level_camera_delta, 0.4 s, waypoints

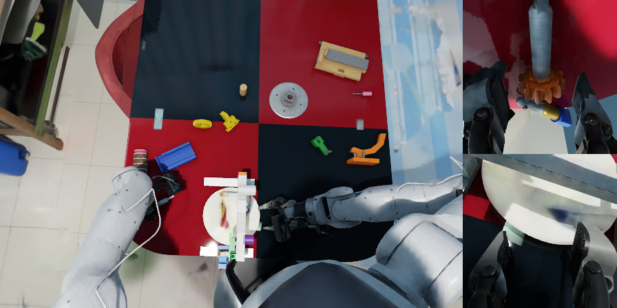R 96 952 14, -86 49 -11, -22 -18 96, 58. L -273 974 37, -10 98 -16, 51 -9 -85, 59. Camera 994, 0 97 22, 100 0 0

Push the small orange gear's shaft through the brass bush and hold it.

R500500500500500500499 L501503500500500500500
